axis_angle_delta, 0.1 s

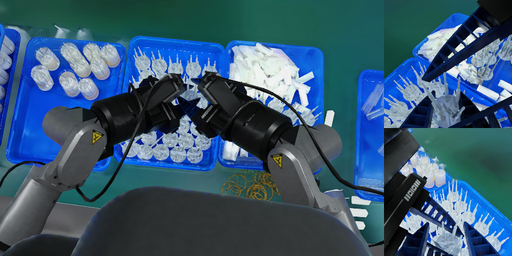R 375 31 171, 47 73 -50, 84 -54 0, 43. L 380 28 132, 51 -68 -53, -80 -60 0, 28. Camera 128 -7 931, 22 3 -98, 13 -99 0

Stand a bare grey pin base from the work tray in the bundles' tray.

right position: -1.3 -2.0 1.2; rotation: -0.28 -0.18 -0.94 0.4; gripper: 4.8
left position: 0.0 0.0 0.0; rotation: -0.10 0.49 0.87 0.1; gripper: 1.3
